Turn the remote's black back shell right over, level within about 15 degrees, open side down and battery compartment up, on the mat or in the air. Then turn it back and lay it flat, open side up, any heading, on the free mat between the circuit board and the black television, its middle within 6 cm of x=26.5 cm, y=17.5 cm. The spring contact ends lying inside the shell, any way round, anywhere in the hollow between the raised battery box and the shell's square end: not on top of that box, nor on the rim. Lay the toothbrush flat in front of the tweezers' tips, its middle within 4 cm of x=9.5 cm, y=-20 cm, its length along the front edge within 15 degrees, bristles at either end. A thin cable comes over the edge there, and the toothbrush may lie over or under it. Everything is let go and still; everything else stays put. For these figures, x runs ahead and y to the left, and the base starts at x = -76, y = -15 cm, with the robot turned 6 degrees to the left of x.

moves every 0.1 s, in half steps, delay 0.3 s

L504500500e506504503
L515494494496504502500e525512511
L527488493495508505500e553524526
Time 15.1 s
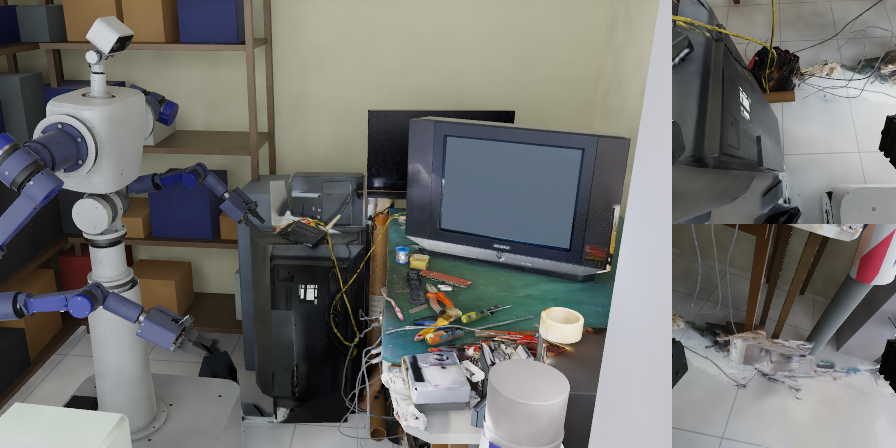C520 R424704590589546492505474403083e273677585 L432706803571570493489502401082e298678822 E500539

L539478491495512505500e577530537
L547470490495516507500e598530547
L551458492497520508500e615528553
L550446494499524508500e625518556
L544436497499526508500e628506557
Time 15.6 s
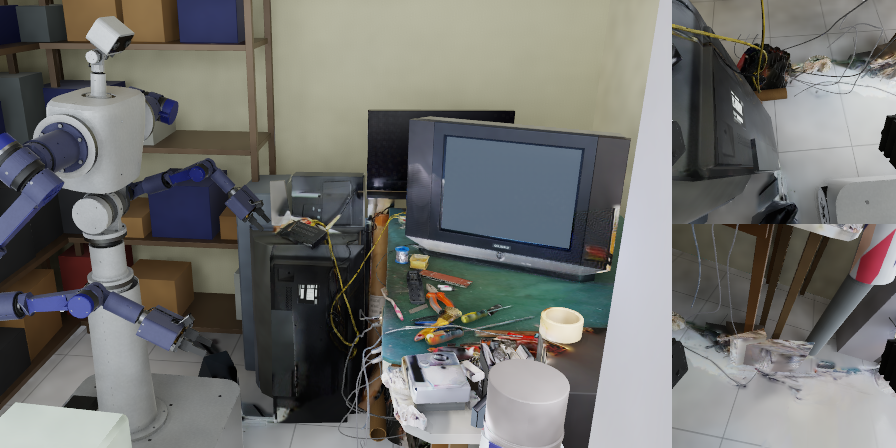C520 R425704590589546492505474403083e273677585 L437704802567573487482498402082e309681828 E500539

L534426502503528508500e628494559
L525420507505528505500e621484556
L515420510507526505500e611476551
L508426513507524505500e596470543
L502438514506520503500e575472535
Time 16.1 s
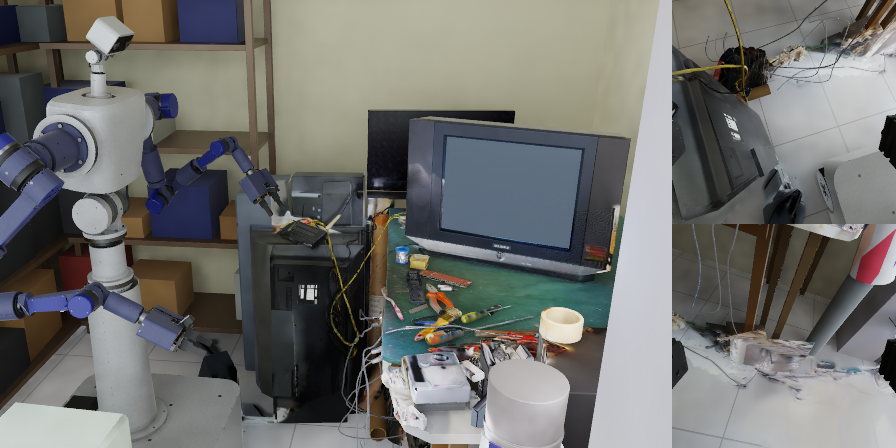C520 R424704591589546492505474403083e273677585 L447689802555579473460496409082e341684843 E500539

L499452510506514501500e553476526
L499470506504510500500e532486514
L500488500e513496505
L500496496
L499498494
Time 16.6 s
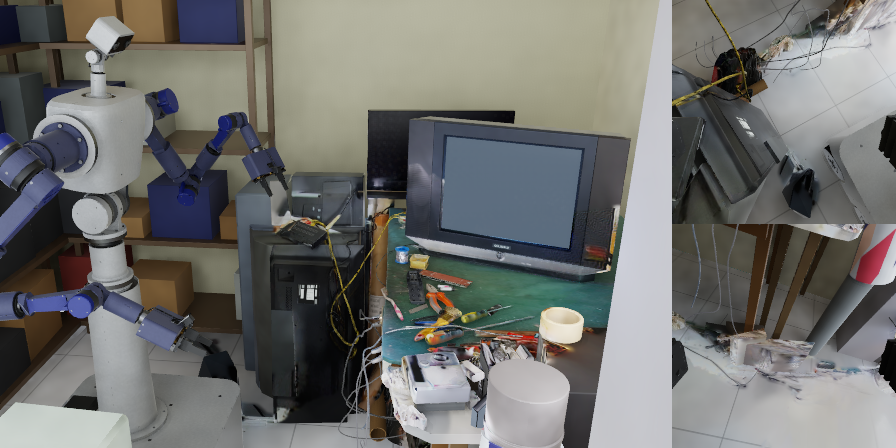C520 R424704590589546492505474403083e273677585 L448674806546583469444500417082e361677853 E500539

L500500496
L498500496
L497500494
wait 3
B505499495
B510499490
B514498487
B518498484
B518498483
B519497483
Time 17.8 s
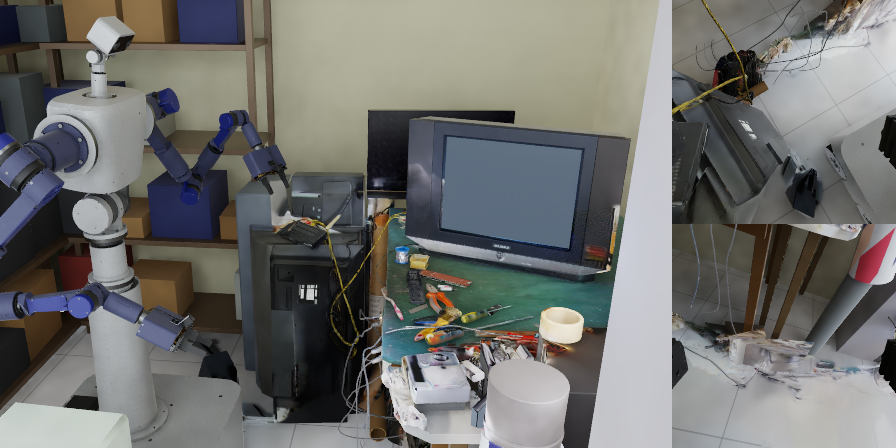C520 R425704590589546492504474403083e273677585 L450672806546583468443500418082e365677854 E500539

B519497482
B519497482
B519497483
B519497483
B519497483
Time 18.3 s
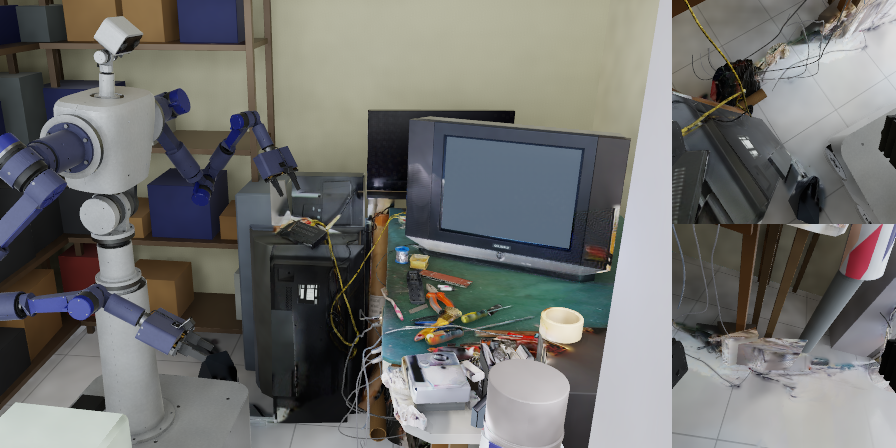C520 R426704585588546488500474403083e274677587 L460672800544583466439500420082e376677851 E500539

B519497483
B519497482
B518498483
B518498483
B518498483
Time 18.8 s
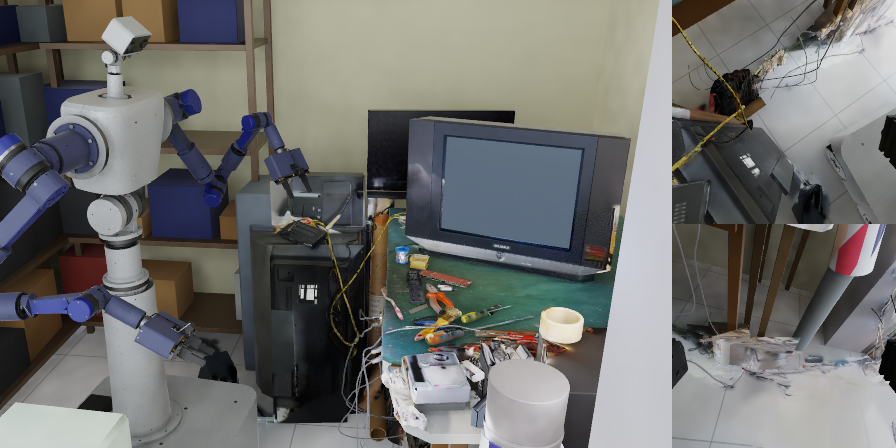C520 R427704580588546485496474403083e275677588 L470672793543583465436500423082e388677848 E500539

B519497483
B519497482
B519497482
B519497483
B519497483
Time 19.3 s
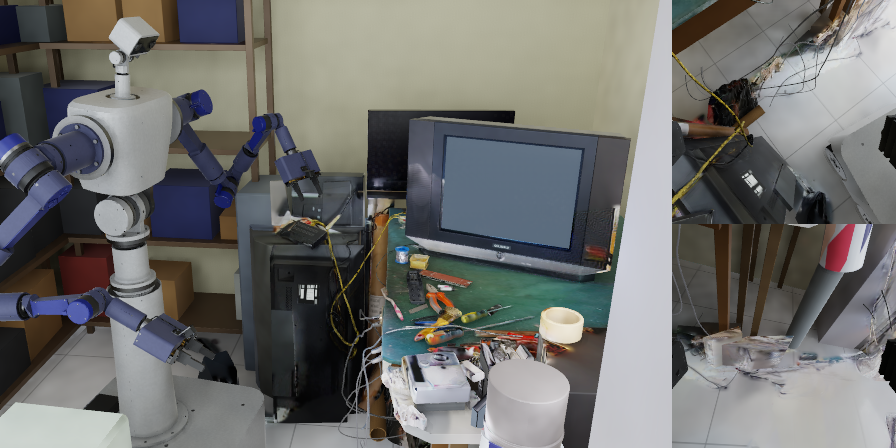C520 R428704574587546481492474404083e277677589 L480672786541583463433500426082e401677844 E500539

B519497483
B519497483
B519497483
B519497483
B519498483
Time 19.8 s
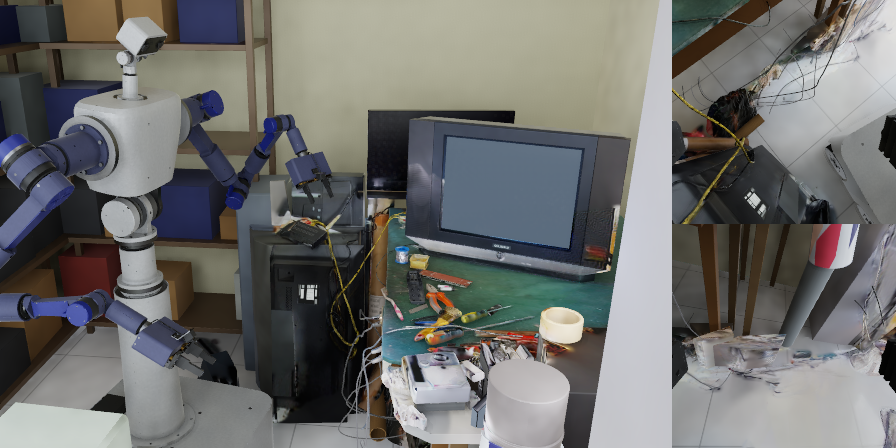C520 R428704570586546477489474404083e278677590 L489672779540583461430500428082e412677840 E500539

B519498483
B519498483
B519497483
B519497483
B519497482
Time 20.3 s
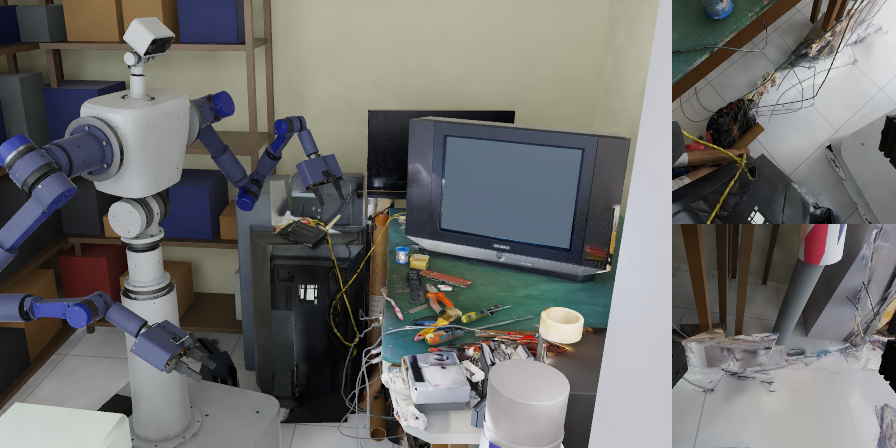C520 R429704565585546474485474405083e279677591 L498672771538583460427500431082e423677835 E500539

B519497483
B519497483
B519497483
B519497482
B519498482
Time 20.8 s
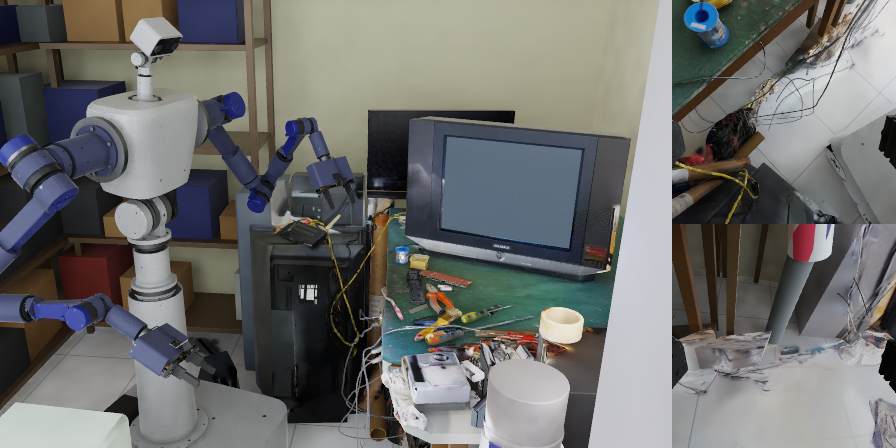C520 R429704559584546471481474405083e281677592 L506672763537583458425500434082e435677830 E500539

B519498483
B519498483
B519497483
B519497483
B519497483
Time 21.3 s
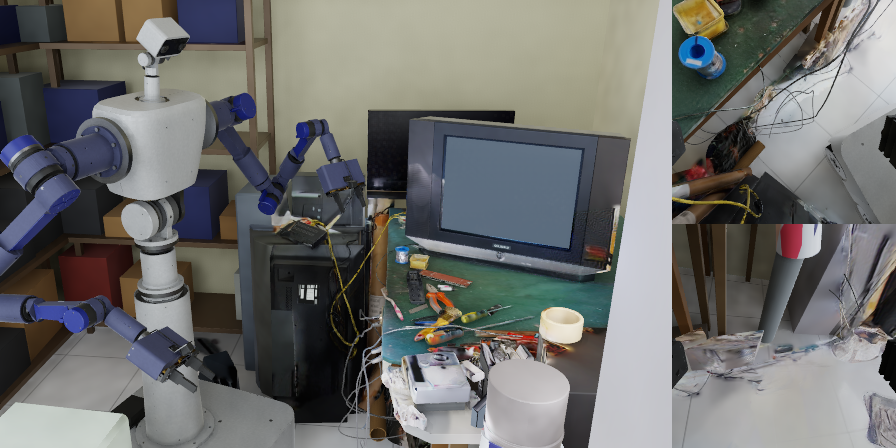C520 R429704554583546467477474406083e282677593 L515672754535583457422500437082e446677824 E500539

B519497483
B519498483
B519498482
B519498482
B519497483
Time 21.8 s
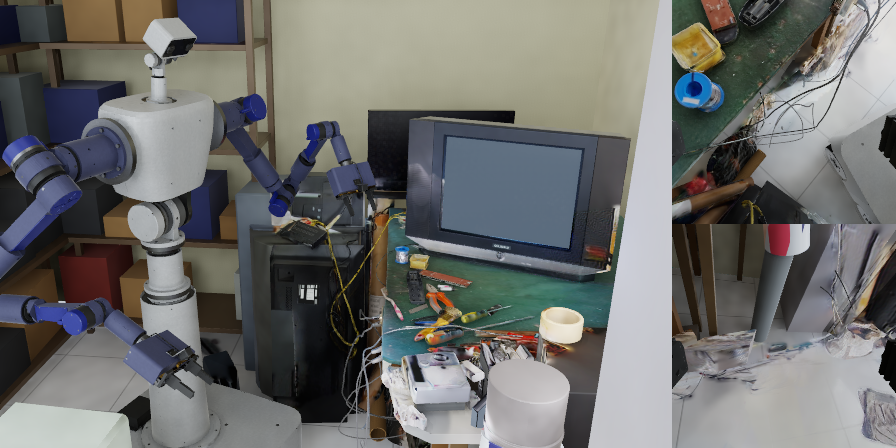C520 R429704549581546464473474407083e284677593 L522672746533583455420500441082e456677818 E500539

B519497483
B519497483
B519498483
B519498483
B519498483
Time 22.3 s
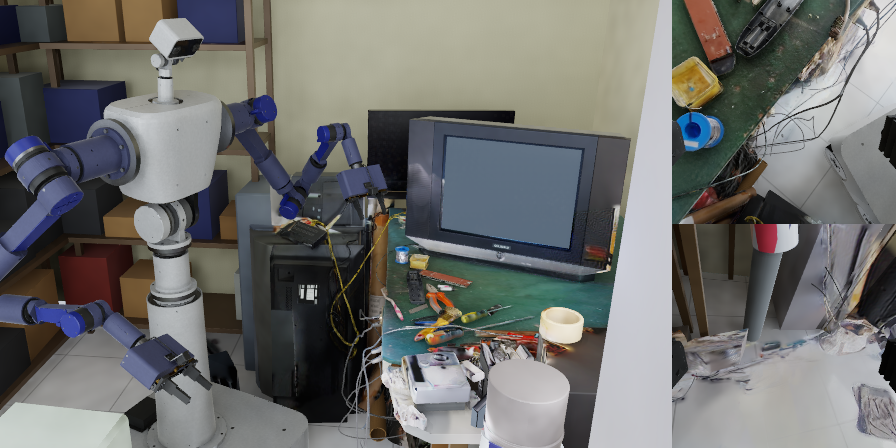C520 R429704544580546461469474408083e285677594 L530672736531583454417500444082e467677812 E500539

B519497483
B519497483
B519497482
B519498482
B519498483
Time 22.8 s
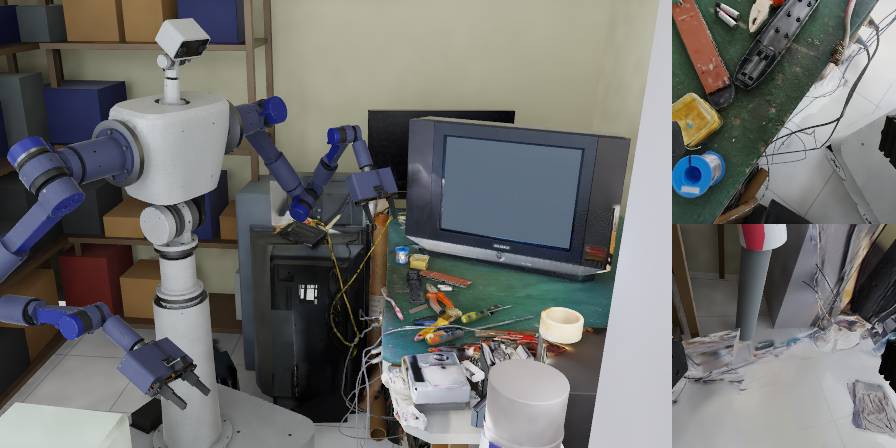C520 R428704539578546457466474410083e287677595 L537672727529583453415500447082e477677805 E500539

B519498483
B519497483
B519497483
B519497483
B519498483
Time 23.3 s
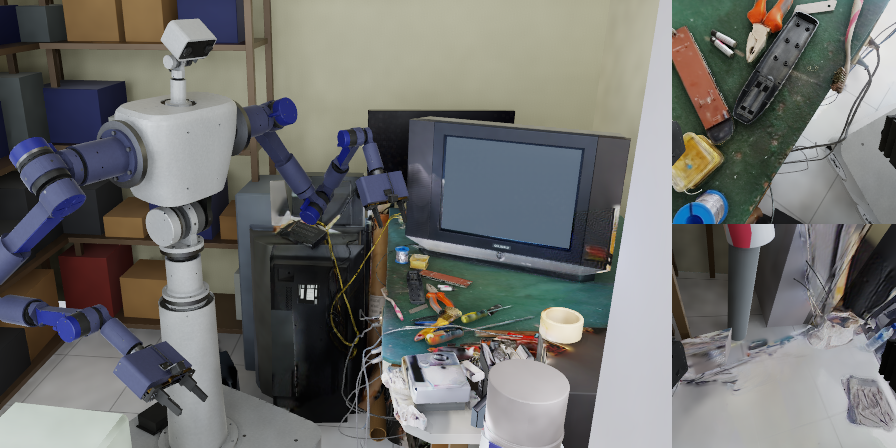C520 R427704534576546454462474411083e289677595 L544672717527583451413500451082e487677798 E500539

B519498483
B514498487
B509499492
hold
hold
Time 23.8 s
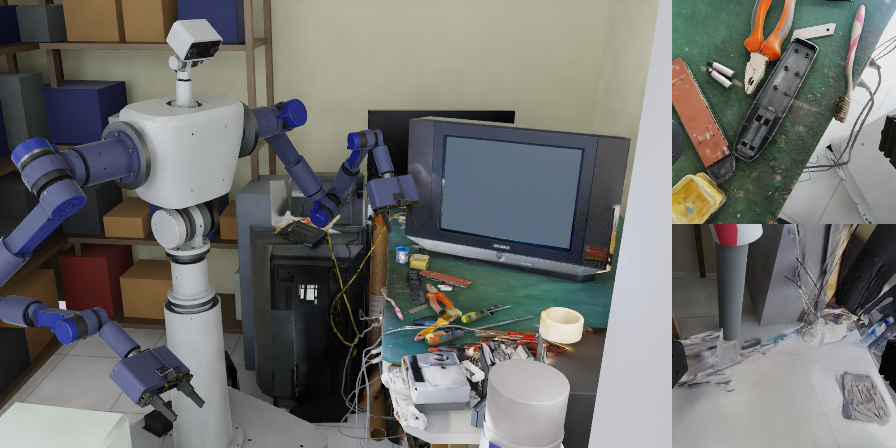C520 R426704528574546451459474413083e290677596 L550672707525583450411500454082e496677790 E500539

hold
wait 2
L503504500e502500496
L510516500504506499500e500504490
L517532503509514499500e500508483
L522544504510518500500e497512475
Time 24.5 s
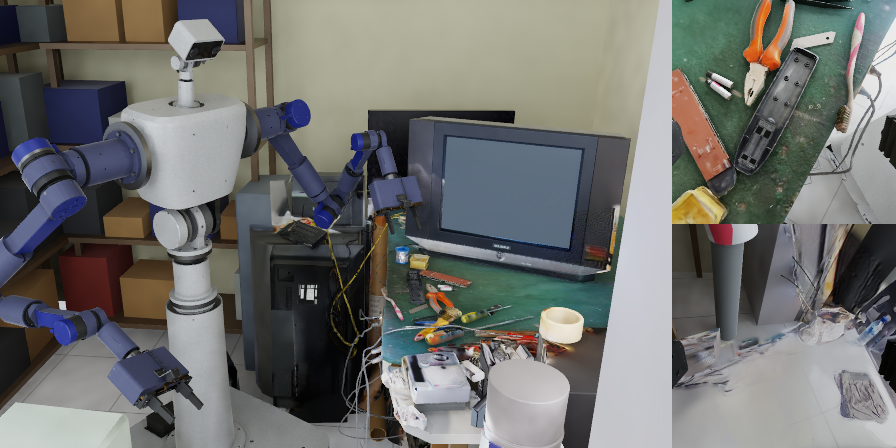C520 R426704527574546450458474413083e290677596 L552672705525583450410500456082e499677788 E500539

L524556502511522502500e495514469
L520562500512526503500e495514466
L514566499511528505500e494514465
L510566500508530504500e490516465
L504562499506528505500e492512469
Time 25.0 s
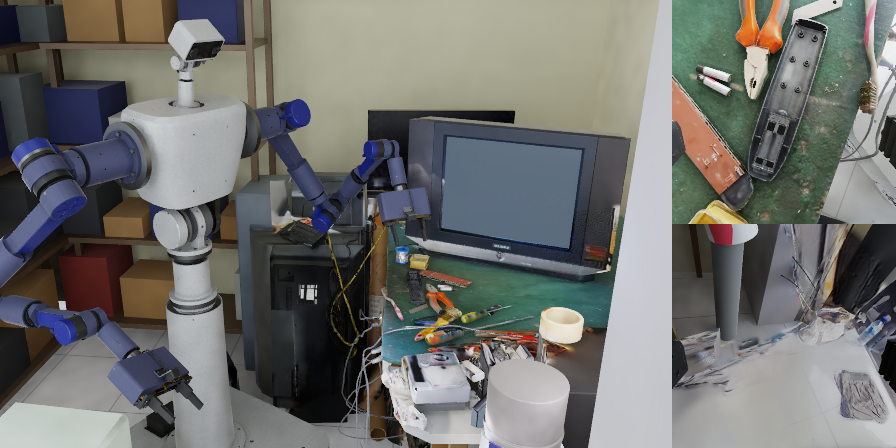C520 R426704527574546450458474413083e290677596 L557686706515588455403503475082e498680781 E500539

L498554497505524506500e493510473
L498540497504520505500e495508479
L499524498501512502500e496504488
L499508498e496502495
hold
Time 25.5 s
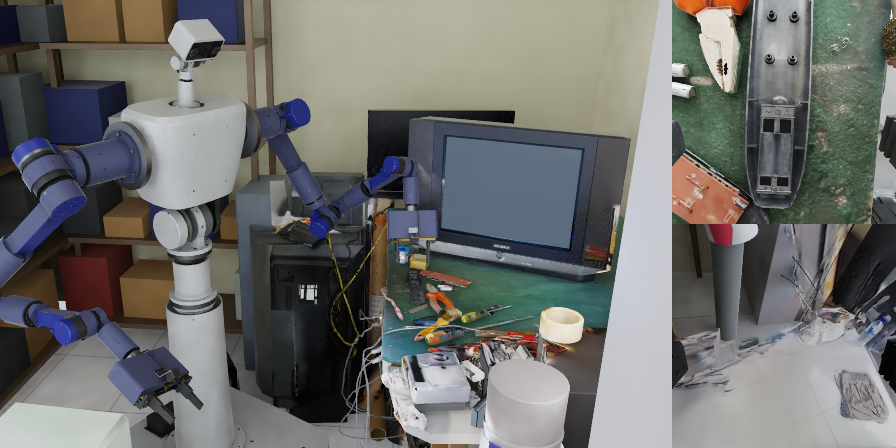C520 R426704527574546450458474413083e290677596 L558700706501591458400500498082e496683775 E500539

hold
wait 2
L501510502500500500491
L504518502500500500491
L502524503500500500482
L501526502500500500485
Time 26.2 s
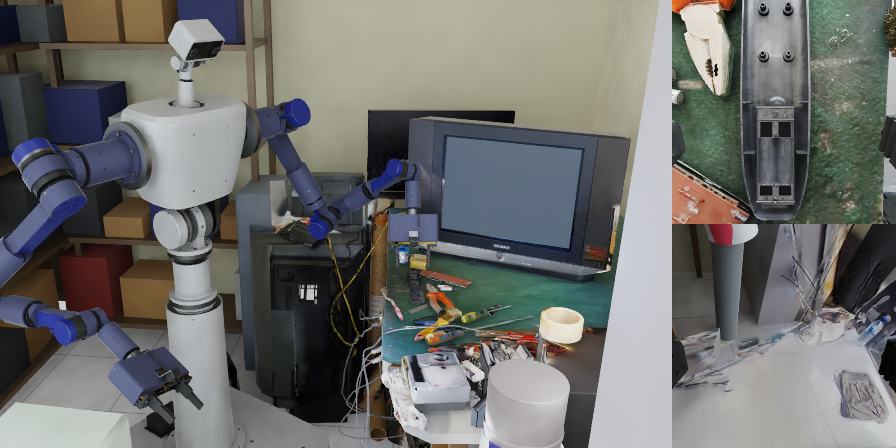C520 R426704527574546450458474413083e290677596 L558702705500591458400501502078e495683773 E500539

L501528502501500502492
L501526502
L501524502
L500522500
L500520500
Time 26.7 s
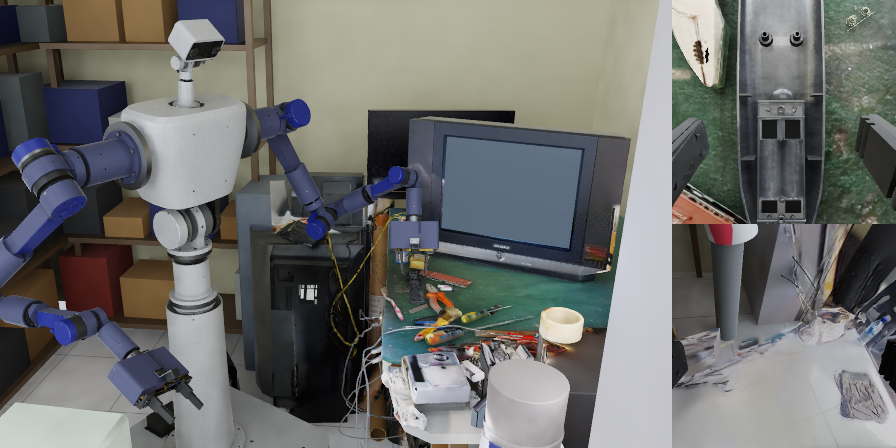C520 R426704527574546450458474413083e290677596 L559708706500591458400500501062e493684774 E500539

L500520500
L500514500
L498504501500502500472
L500500500500502500472
L500500500500500500484
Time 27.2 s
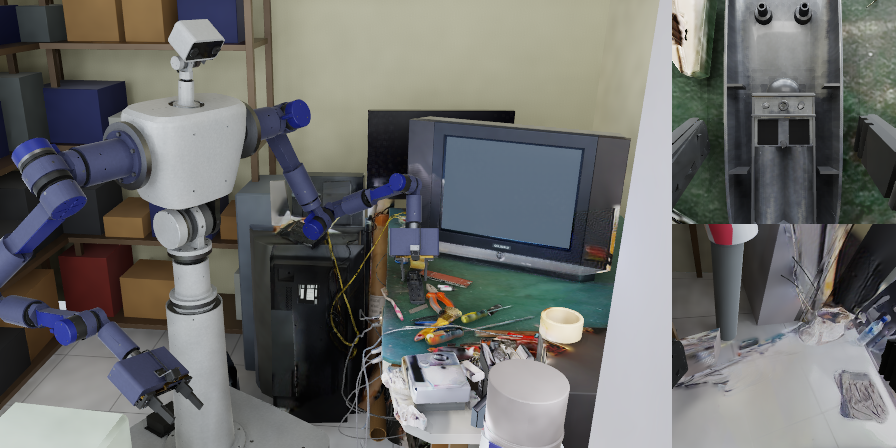C520 R426704527574546450458474413083e290677596 L559714706499591458400500501061e491685775 E500539

L500500500500500500489
L500500500500500500489
L500500500500500500489
L500488500
L500476500
L500478500
L502476499
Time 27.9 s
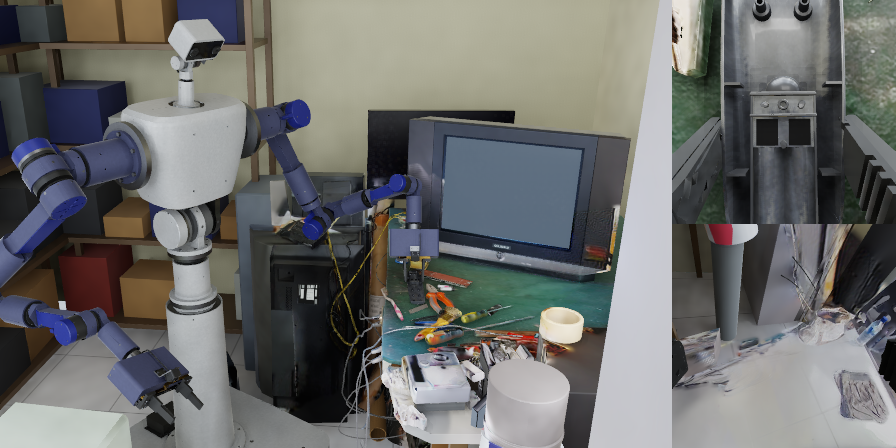C520 R426704527574546450458474413083e290677596 L559714706499591458400500502044e491685775 E500539

L500474500
L500476500
L500488500
hold
hold
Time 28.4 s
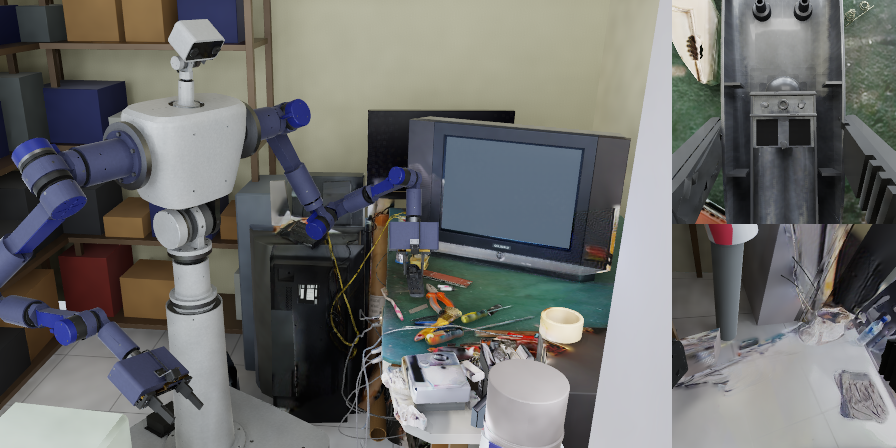C520 R426704527574546450458474413083e290677596 L558707706499591458400500502044e494684774 E500539

hold
L501498494497498502490e499500498
L500492480490492507490e500502493
L502482459482486513490e501504484
L504472440472480520490e503504473
L507458424461474528490e503506466
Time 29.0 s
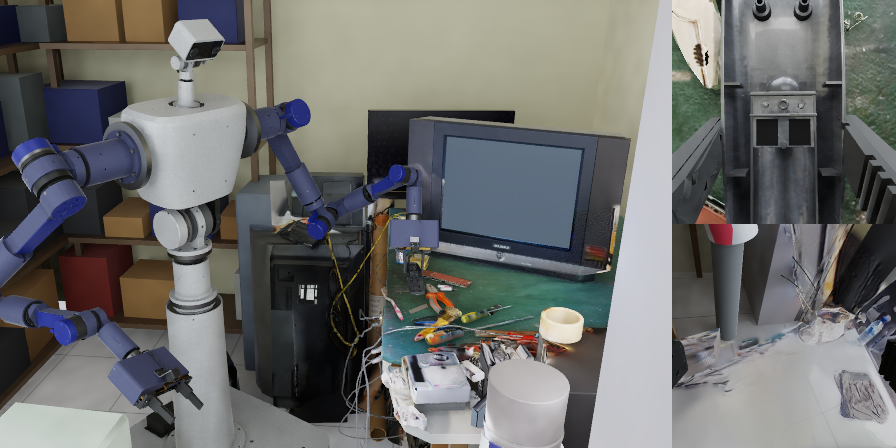C520 R426704527574546450458474413083e290677596 L559706705498590456400497499044e494684772 E500539

L509444413454472536490e504506460
L511424406450470543490e506504454
L516402402444470553490e507504445
L521382406438470562490e507502441
L529366417436474568490e506502439
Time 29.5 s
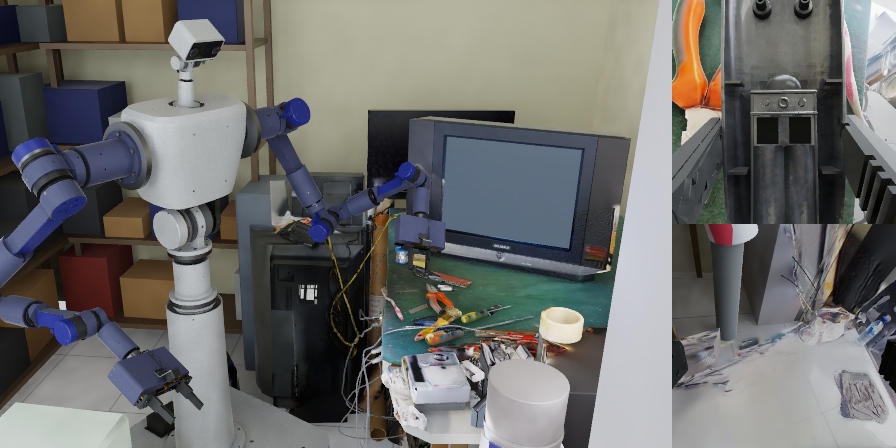C520 R426704527574546450458474413083e290677596 L560695687491569428407469482044e495685765 E500539

L537352434432480573490e508498435
L543340454430486577490e505496435
L552338477430492580490e504494433
L562344500428500581490e504492433
L567356521427508580490e505490435
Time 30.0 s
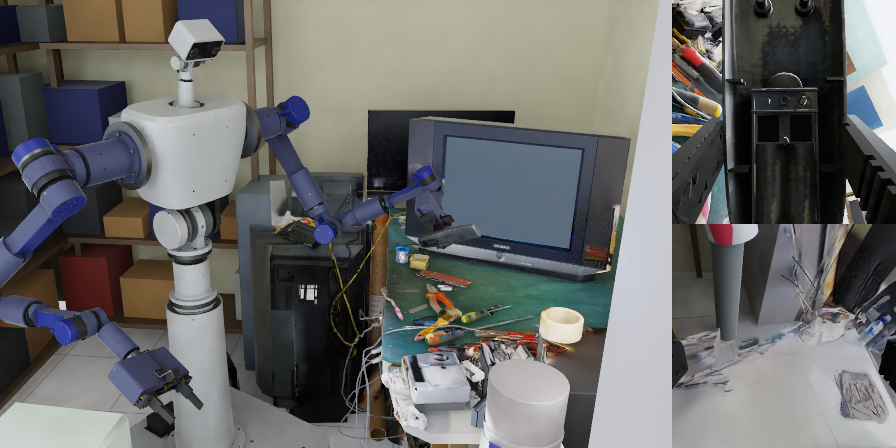C520 R426704527574546450458474413083e290677596 L568660665487507401451413500044e497685749 E500539

L571374540428516574490e503486436
L576396554430522570490e503486439
L573420561433526565490e502486444
L571440565436526558490e498486450
L564462558443526548490e499486454
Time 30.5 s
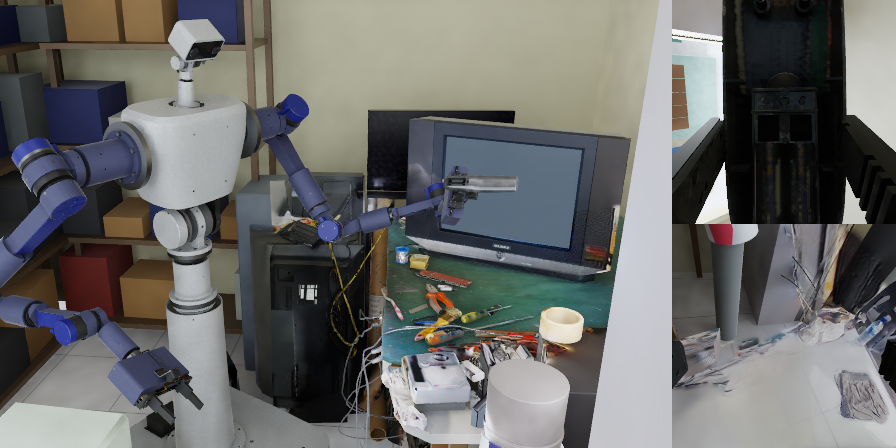C520 R426704527574546450458474413083e290677596 L586622670504439421523424561044e498683732 E500539

L556476551449524539490e501486460
L545488542459520529490e501488470
L533496528471516521490e499492478
L520498518482508513490e499496488
L506500505494502505490e499498496
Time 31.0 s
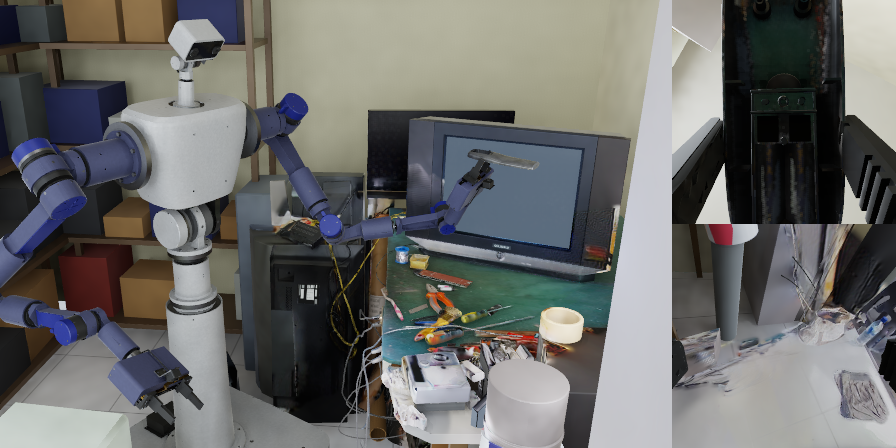C520 R426704527574546450458474413083e290677596 L603609685526413459564484575044e498680720 E500539

hold
hold
hold
hold
L498500497502500499490e501500502
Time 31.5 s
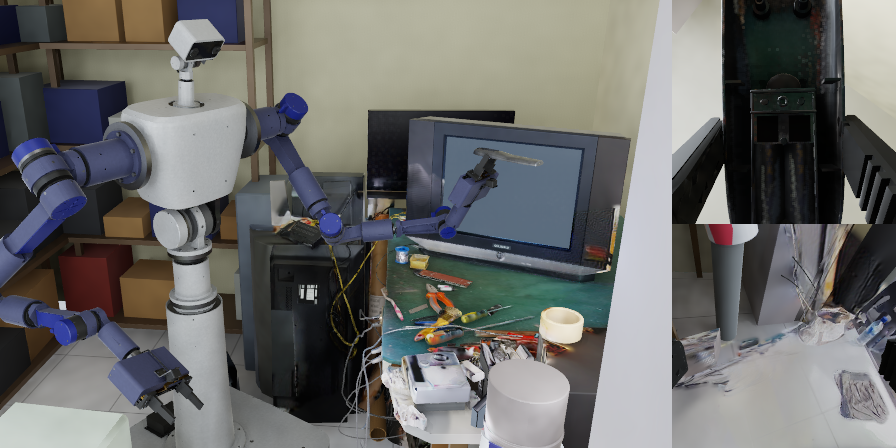C520 R426704527574546450458474413083e290677596 L607609689531411468568498573044e498679718 E500539

L495502489508498497490e502500503
L488504477516496491490e503502508
L479508468523494488490e504504512
L475514459530492483490e501506514
L471522449535490480490e501506519
L466532443541490478490e499508523
L464546440547490476490e498510524
L462558441551490471490e500510527
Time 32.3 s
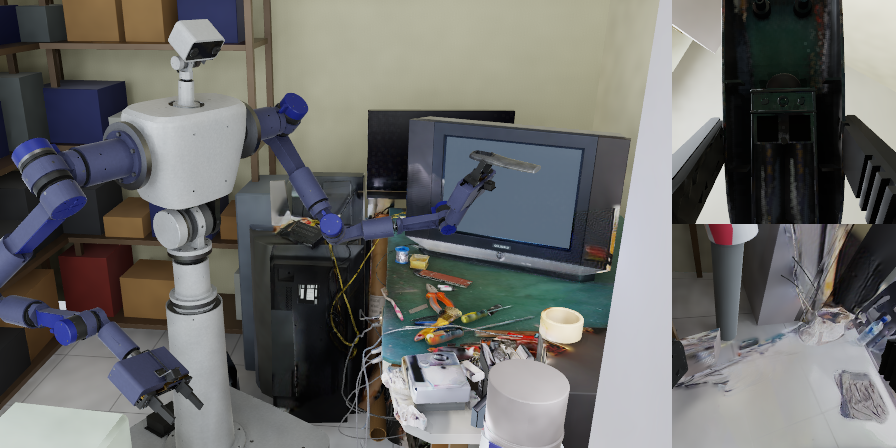C520 R426704527574546450458474413083e290677596 L601611678523417449562472573044e498679721 E500539

L462572441555490467490e501510529
L465586444559490465490e499510530
L467602455560490464490e497510534
L471614467562492463490e497510534
L477624482565494460490e498508536
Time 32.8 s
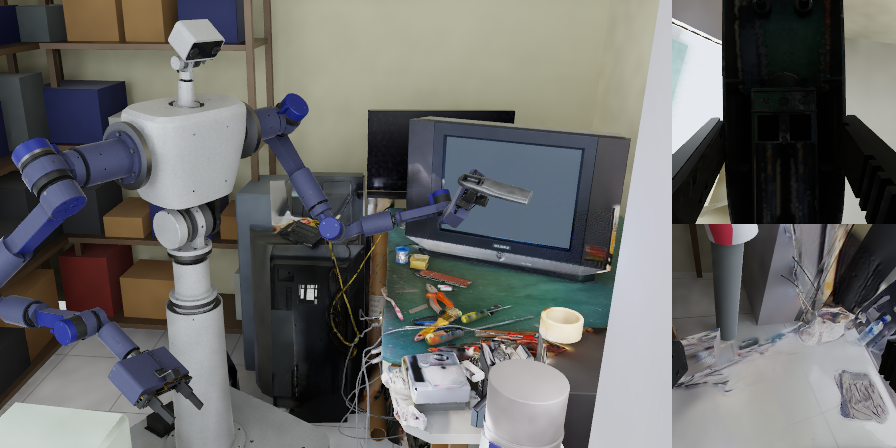C520 R426704527574546450458474413083e290677596 L592626663510443419543429556044e499681727 E500539

L482632498568494461490e500508537
L486634515568496461490e497508537
L495634533568500461490e500506537
L503628552566500462490e501504539
L506620570568502464490e498506538
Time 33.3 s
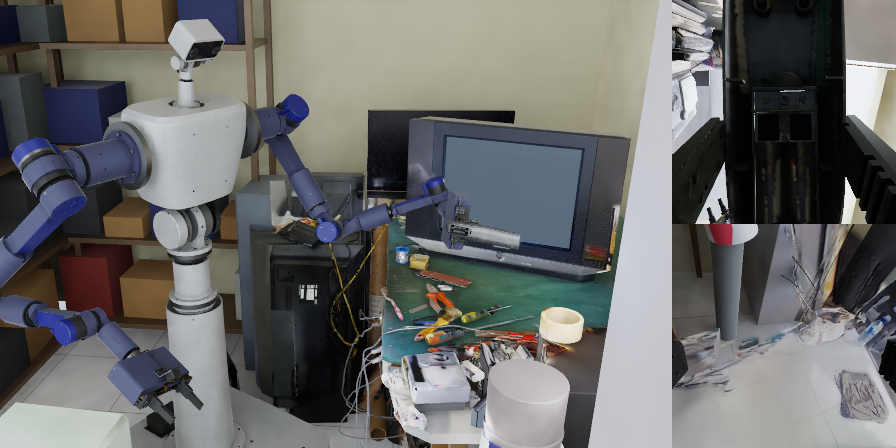C520 R426704527574546450458474413083e290677596 L586658658505498400508400503044e498684736 E500539

L511608583566502465490e499504536
L515594596564502466490e497504537
L516580602562502470490e499502536
L520562606559504472490e499500533
L518546608558504475490e499500530
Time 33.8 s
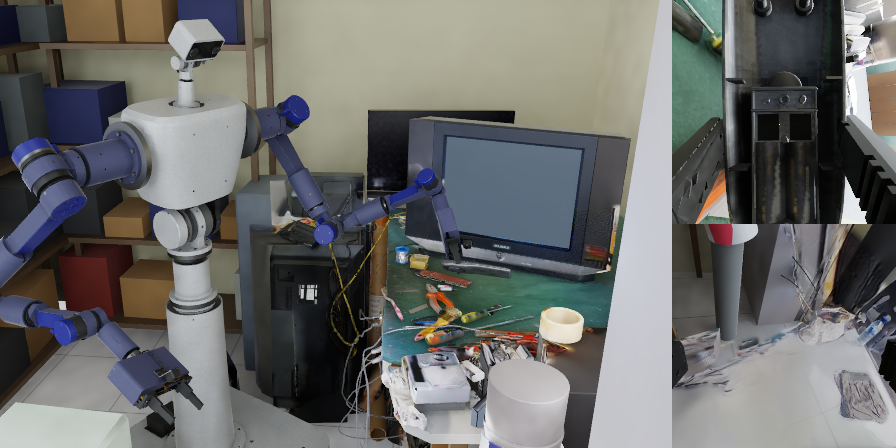C520 R426704527574546450458474413083e290677596 L587690675513555417474422444044e498685746 E500539

L517532606554502479490e497500530
L515520600549502479490e495500528
L512510592543502481490e494502526
L510502582538502485490e496500522
L508496573535500487490e498500518
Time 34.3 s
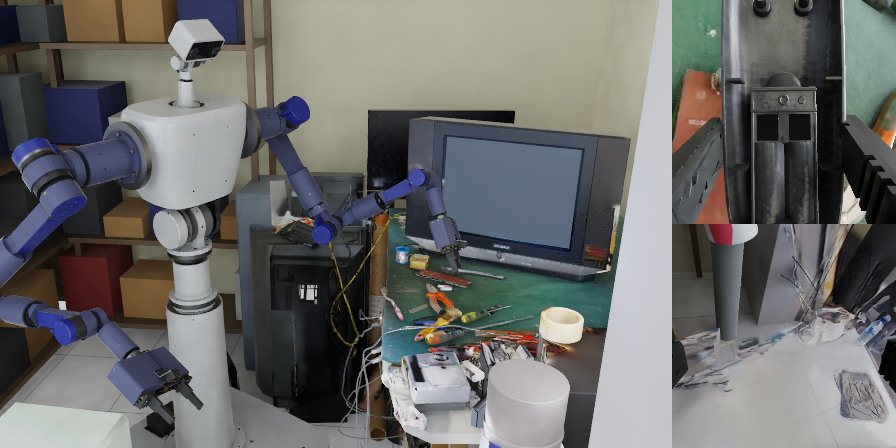C520 R426704527574546450458474413083e290677596 L592704706530586459457474413044e498685755 E500539

L505494558529500489490e497500517
L504494546521500492490e498500514
L503494535515500494490e500500510
L501496519509500496490e501500504
L500500507e501500502
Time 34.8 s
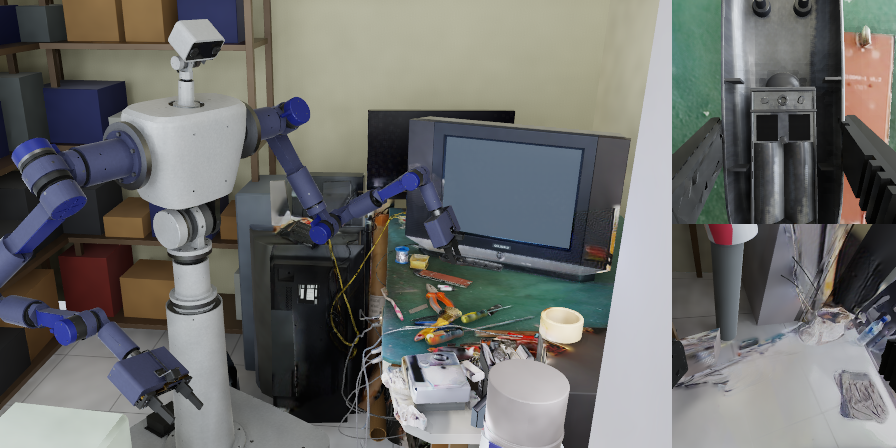C520 R426704527574546450458474413083e290677596 L594703722540590484455504411044e497685760 E500539

hold
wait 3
L501512502
L502522503
L501528504
L500520503
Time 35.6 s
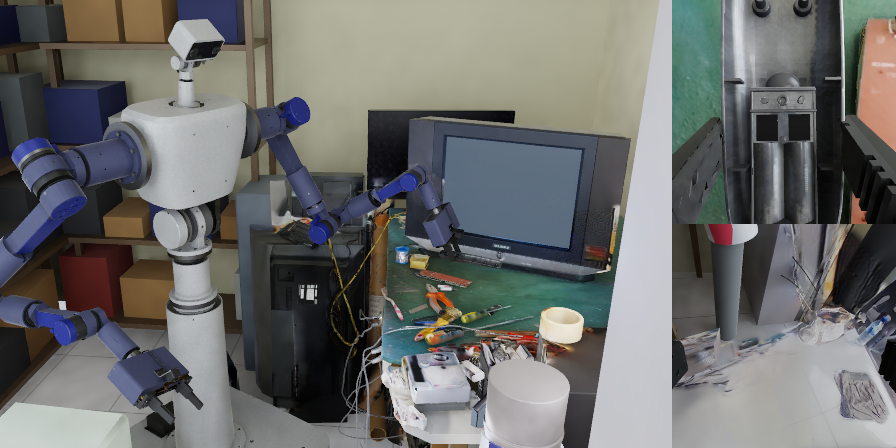C520 R426704527574546450458474413083e290677596 L594703726542590489455511411044e496685761 E500539

L501520502
L502524503
L501526504
L500524503
L500516500
